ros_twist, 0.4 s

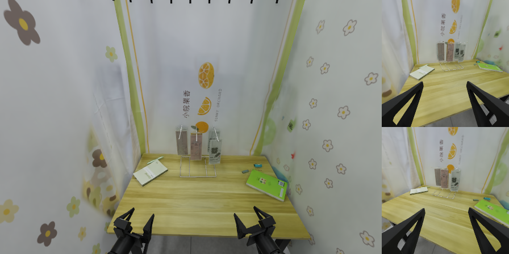R 508 -162 240, 95 30 -1, 30 -95 0, 89. L 506 250 243, 95 -31 0, -31 -95 0, 89. Base. Head 0 31. Camera 152 60 850, 86 -1 -51, -1 -100 0

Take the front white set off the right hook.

right_twist: {linear: {x: 0.000, y: 0.000, z: 0.000}, angular: {x: 0.00, y: 0.00, z: 0.00}}
right_gripper: {position: 0.089}
left_twist: {linear: {x: 0.000, y: 0.000, z: 0.000}, angular: {x: 0.00, y: 0.00, z: 0.00}}
left_gripper: {position: 0.089}
cmd_vel: {linear: {x: 0.050, y: 0.000}, angular: {z: -0.005}}
head: {pan: 0.00, tilt: 0.00}
